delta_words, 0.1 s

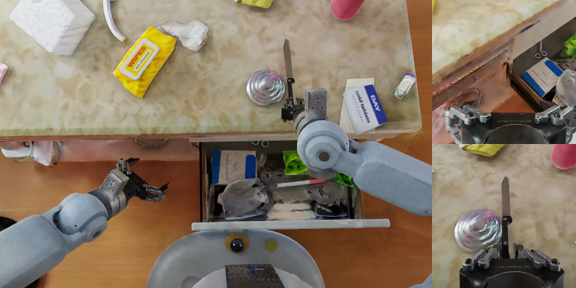R 195 990 326, -2 82 57, 100 -1 5, 20. L -166 1090 158, 36 82 45, 78 -1 -63, 103. Camera 1426, 0 98 21, 100 0 0

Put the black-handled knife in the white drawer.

R up 2 near 1 tipaway 0 close 20 L right 0 open 1
